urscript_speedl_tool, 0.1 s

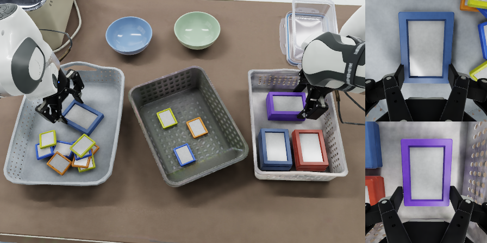R 301 826 506, -23 97 0, 2 0 100, 76. L -304 844 497, 15 99 -7, -50 1 -87, 66. Camera 858, -1 88 48, 100 1 0

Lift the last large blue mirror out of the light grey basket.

speedl(in_tool([0.025, 0.000, -0.080, 0.00, 0.00, 0.00]), a=5) # right
rq_move(32) # right
speedl(in_tool([0.014, 0.000, -0.085, 0.00, 0.00, 0.00]), a=5) # left
rq_move(109) # left
